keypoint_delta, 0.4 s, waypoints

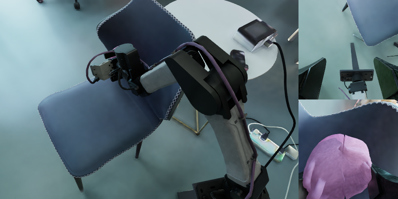R -64 544 506, -45 41 79, -17 -91 38, 64. L -378 263 182, -8 89 45, 98 -1 18, 87. Camera 1162, 7 87 49, 100 -8 0

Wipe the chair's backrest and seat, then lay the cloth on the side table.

R533487464522488521555498521 L500500500500500500500500500
